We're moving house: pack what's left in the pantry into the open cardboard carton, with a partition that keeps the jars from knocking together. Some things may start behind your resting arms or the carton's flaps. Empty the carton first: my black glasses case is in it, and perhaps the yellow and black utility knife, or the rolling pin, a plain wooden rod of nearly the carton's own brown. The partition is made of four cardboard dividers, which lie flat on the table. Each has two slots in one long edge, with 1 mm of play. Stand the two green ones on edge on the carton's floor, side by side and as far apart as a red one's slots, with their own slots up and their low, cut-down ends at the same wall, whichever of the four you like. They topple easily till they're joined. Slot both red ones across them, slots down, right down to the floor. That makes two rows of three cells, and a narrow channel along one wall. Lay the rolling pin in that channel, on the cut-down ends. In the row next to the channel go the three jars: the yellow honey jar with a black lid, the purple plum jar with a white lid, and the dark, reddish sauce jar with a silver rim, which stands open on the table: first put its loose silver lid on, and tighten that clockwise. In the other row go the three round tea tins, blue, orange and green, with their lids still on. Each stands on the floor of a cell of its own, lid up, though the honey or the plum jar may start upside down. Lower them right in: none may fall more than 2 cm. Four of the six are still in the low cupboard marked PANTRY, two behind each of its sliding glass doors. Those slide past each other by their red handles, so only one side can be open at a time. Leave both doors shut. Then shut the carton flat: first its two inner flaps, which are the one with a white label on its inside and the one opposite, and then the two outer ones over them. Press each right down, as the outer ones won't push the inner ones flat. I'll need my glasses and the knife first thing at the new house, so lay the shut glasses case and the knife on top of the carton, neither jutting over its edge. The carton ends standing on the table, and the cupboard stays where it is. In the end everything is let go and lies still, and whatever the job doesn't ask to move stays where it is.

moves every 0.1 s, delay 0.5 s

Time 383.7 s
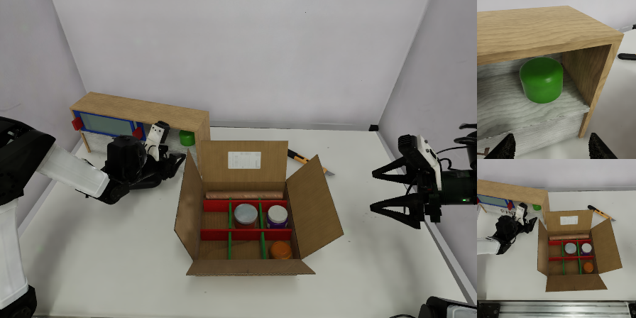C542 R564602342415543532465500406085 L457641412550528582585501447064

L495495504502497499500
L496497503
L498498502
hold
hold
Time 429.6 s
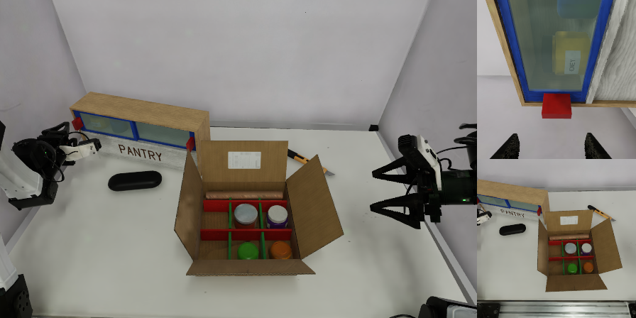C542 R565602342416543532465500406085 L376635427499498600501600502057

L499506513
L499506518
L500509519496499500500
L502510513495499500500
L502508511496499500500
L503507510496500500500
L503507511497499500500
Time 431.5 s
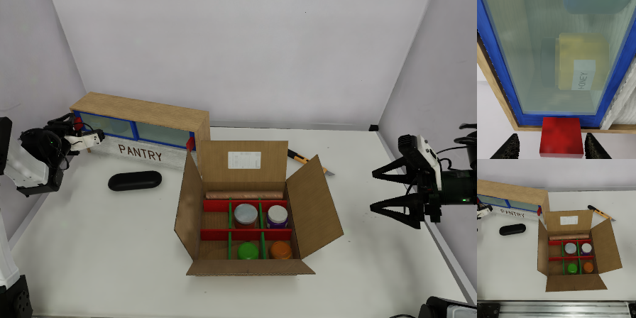C542 R565602342416543532465500406085 L375634438500497600501600503057

L500502500
hold
hold
L500499500501501501467
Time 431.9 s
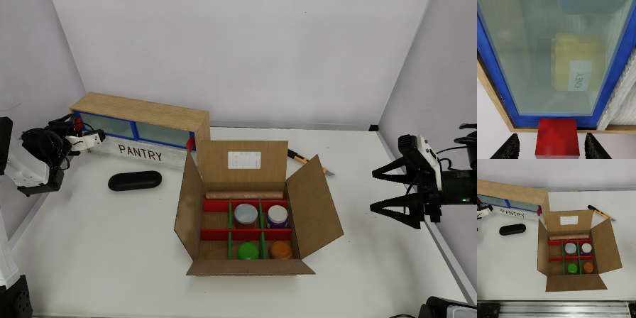C542 R565602342416543532465500406085 L376635438499499600501600501057

L500499500501501501467
L500499500501501501478
L501500500501501500494
L501500500501501500493
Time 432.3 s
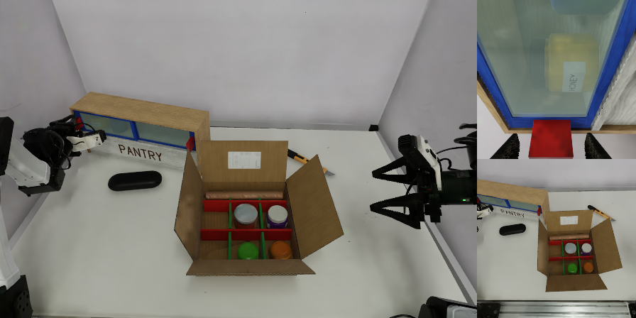C542 R565602342416543532465500406085 L376636438498500600501600500057

L501500500501501500493
hold
hold
hold
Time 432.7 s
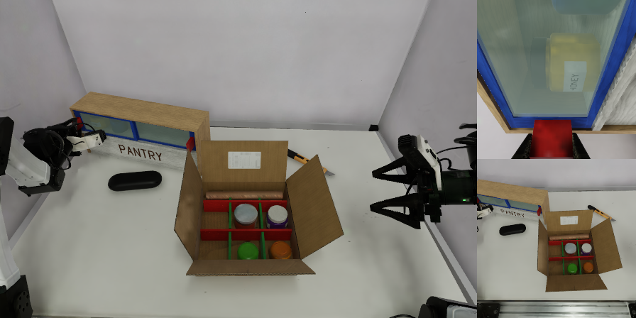C542 R565602342416543532465500406085 L376636438498499600501600501032

hold
L508498497501499500490
L515497495501498500490
L526498491501497500504
L539498488
L548498485500498500490
L551498484
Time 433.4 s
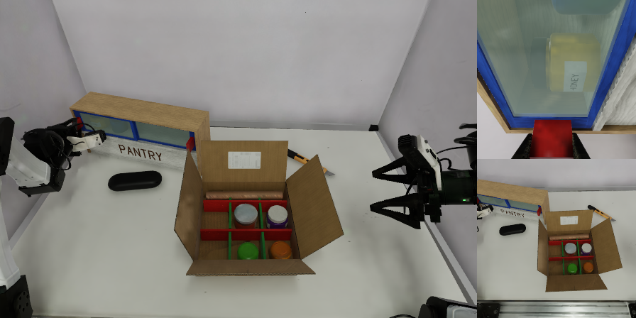C542 R565602342416543532465500406085 L376636438498499600501600501032

L551499484
L550499484
L549499485
L546500486
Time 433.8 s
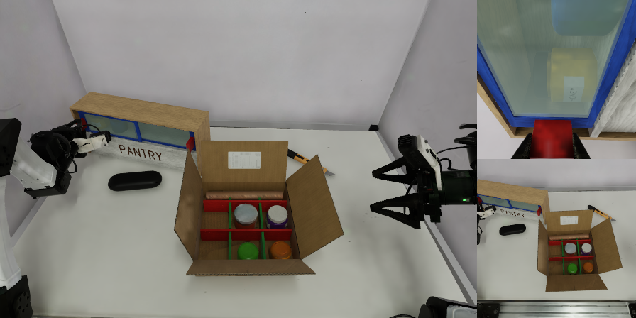C542 R565602342416543532465500406085 L381636437496497600501600503032

L534499489
L529500491
L526500491497501500490
L524500492497501500490
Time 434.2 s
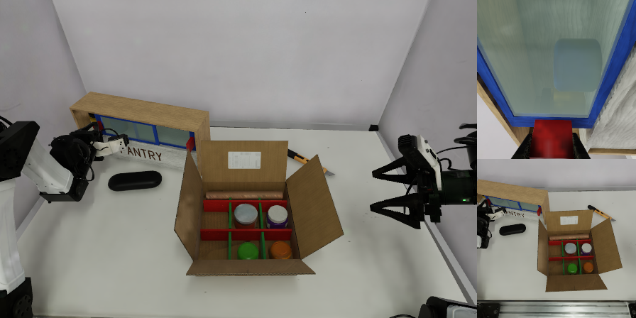C542 R565602342416543532465500406085 L397636432496496600501600504032

L524500492497502500490
L522500493497502500490
L520500493497502500490
L517500494497502500490
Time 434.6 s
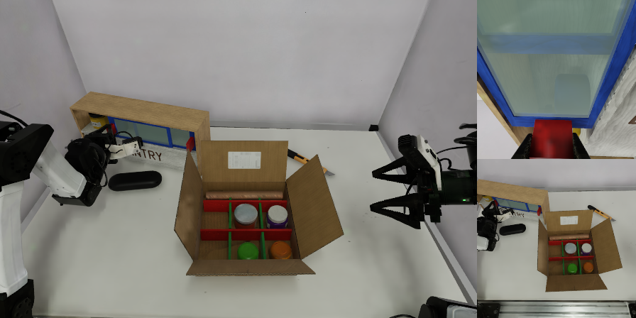C542 R565602342416543532465500406085 L405636430495496600501600504032

L517500494497503500490
L516500495497503500490
L518500495497504500490
L518500494497504500490
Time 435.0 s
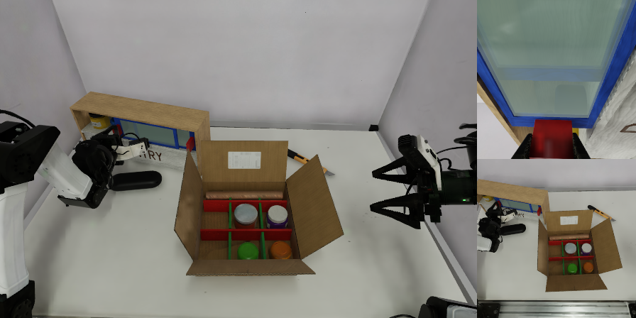C542 R565602342416543532465500406085 L410636429495496600501600504032

L516500495497504500490
L514500496497504500490
L512500496497504500490
L512500496497504500490
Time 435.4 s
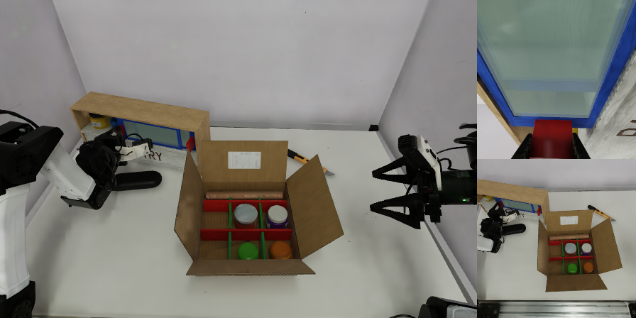C542 R565602342416543532465500406085 L412636429495496600501600504032

L512500496497504500490
L511500496497504500490
L511500496497504500490
L511500496497504500490
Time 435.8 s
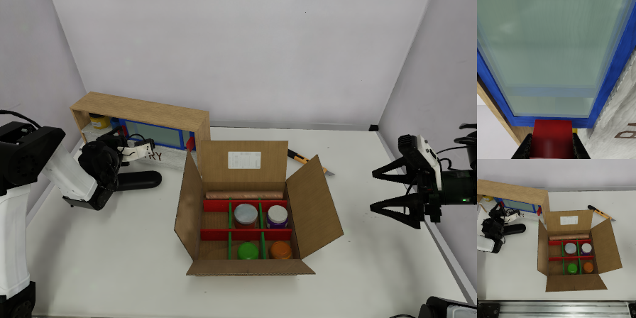C542 R565602342416543532465500406085 L414636428495496600501600504032

L511500496497504500490
L511500496497504500490
L511500496497504500490
L511501496497504500490
L510501496497504500490
L510501496497504500490
L510501496497504500490
L510501497497504500490
L510500497497504500490
L510500497497504500490
L510501497497504500490
L510501497497504500490
L510501497497504500490
L510501496497504500490
L510501497497504500526
L510501497497504500526
L509500497497504500521
L500495497
L494491498
L493490498503498499500
L493491487503497498500
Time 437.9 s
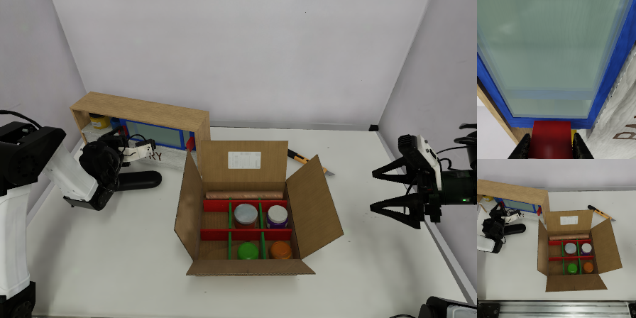C542 R565602342416543532465500406085 L416637428498499600500600501056

L493493475504497498500
L493494464503498495500
L494492460503499493500
L488494469501499487500
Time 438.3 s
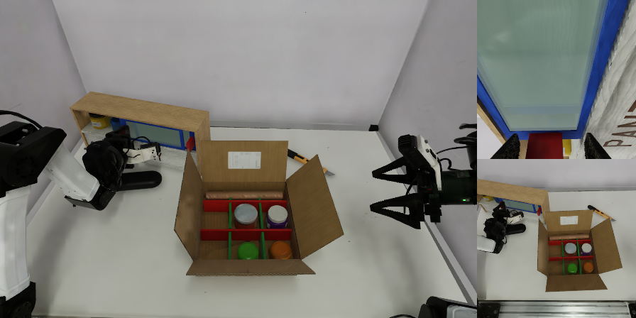C542 R565602342416543532465500406085 L419636427501500600500600500057

L483497479499499481500
L478500494497500476506
L475505501495500474506
L475509507492501472500
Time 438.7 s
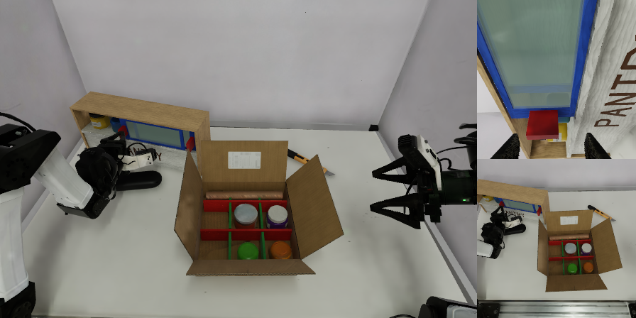C542 R565602342416543532465500406085 L417638419501503600500600497057

L479513508490503471500
L484512510490505470500
L486508512491505470500
L490504513492505470500
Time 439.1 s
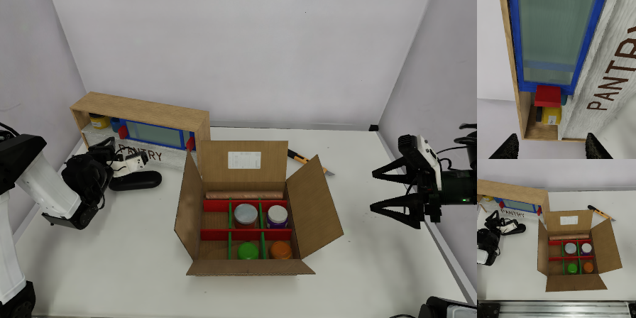C542 R565602342416543532465500406085 L411637413501504600519598496062

L492502513493505470500
L493501512492505470500
L493502511492505470500
L494501510491504470500
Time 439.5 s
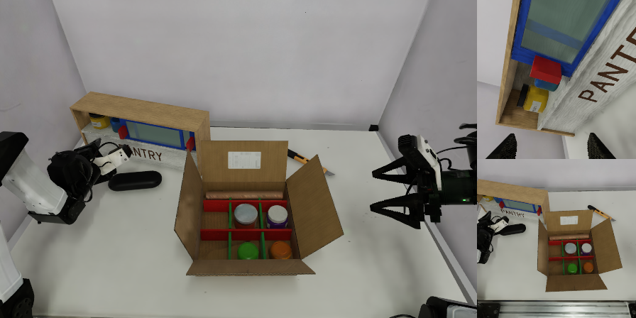C542 R565602342416543532465500406085 L404641414504513599543589486062

L495500509491504470500
L495500509490504470500
L495498508490504470500
L495498508490503471500
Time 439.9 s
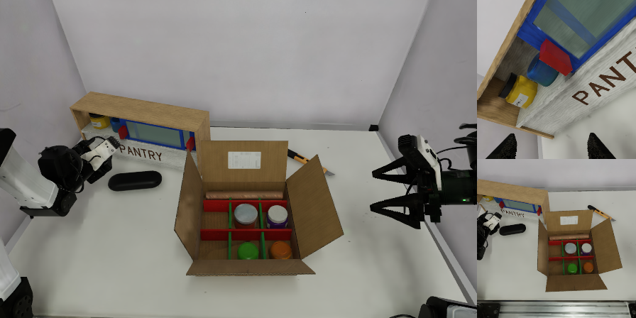C542 R565602342416543532465500406085 L402642416511518598563575479062

L496497507490503471500
L497496507490503471500
L497495508490503472500
L497494509491503474500
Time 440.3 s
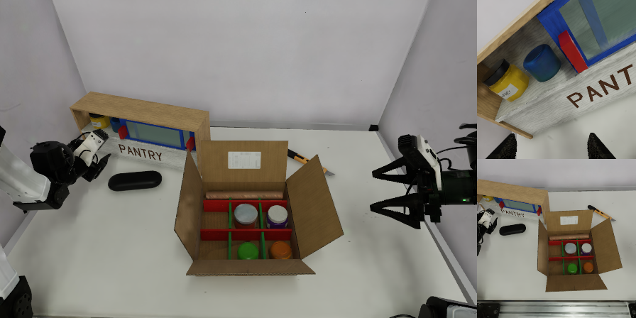C542 R565602342416543532465500406085 L400643417519523595580553471062

L498493510491503476500
L501494515493503480500
L502496519494502484500
L502499517495501489500
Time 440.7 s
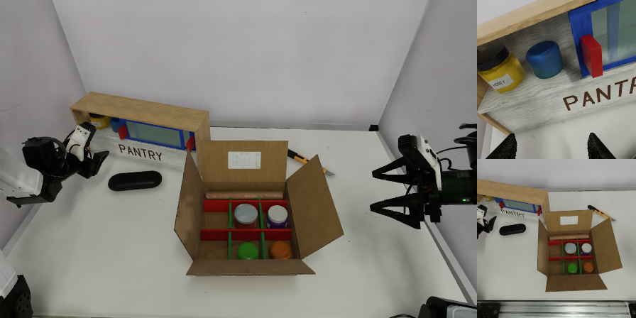C542 R565602342416543532465500406085 L398643418528526592590527465062

L502506516495501494500
L503513514495501497500
L504515515496501498500
L504514515
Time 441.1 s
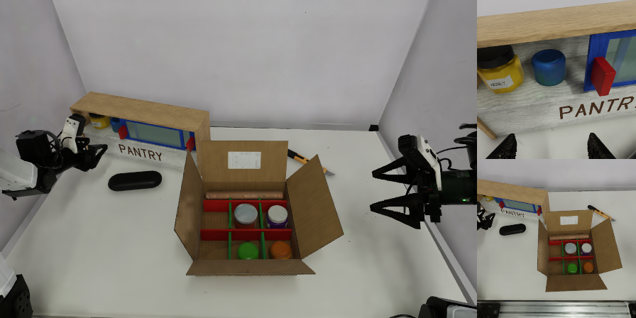C542 R565602342416543532465500406085 L398639420535525590593506462062

L505512515498501500500
L506511516
L505510515
L503511513
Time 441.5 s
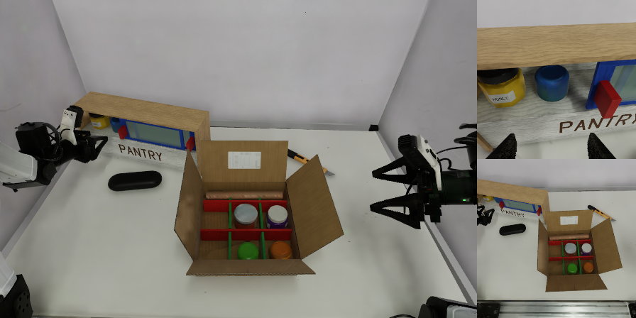C542 R565602342416543532465500406085 L398636424537524590593500462062

L501512510
L500513508
L500513508
L500513508
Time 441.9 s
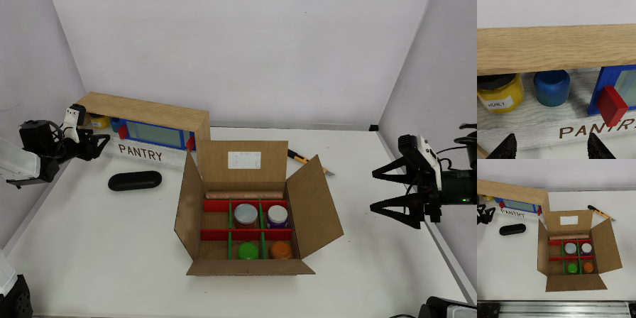C542 R565602342416543532465500406085 L399636426538524590592499461062

L500513508
L500512507
L499507504
L499501502
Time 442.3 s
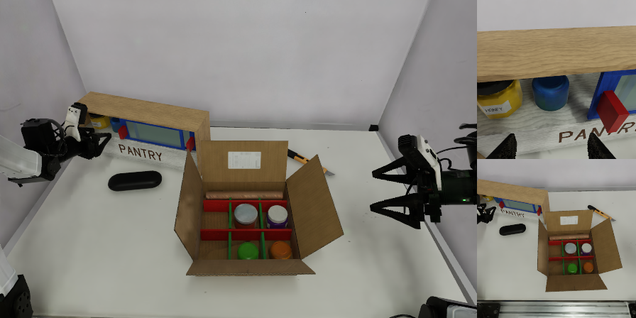C542 R565602342416543532465500406085 L400635427538524589592499461062

L499498501
L499498501
hold
hold
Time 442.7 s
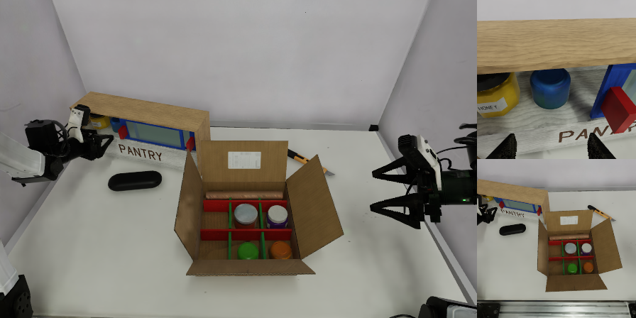C542 R565602342416543532465500406085 L400639428538526589592498461062

L503500507
L506501515500502500500
L508501522
L509503524499503500500
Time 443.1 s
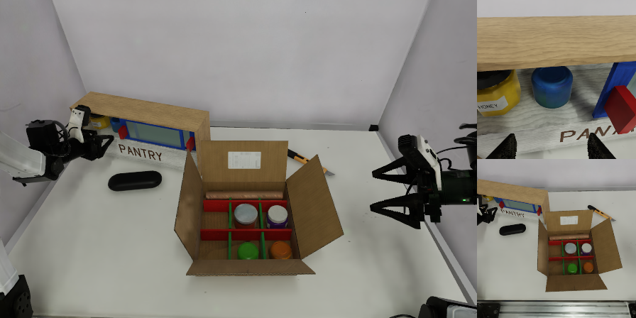C542 R565602342416543532465500406085 L400639429538526589592498461062

L509505522
L509505520
L507506514
L506506511
L505506509
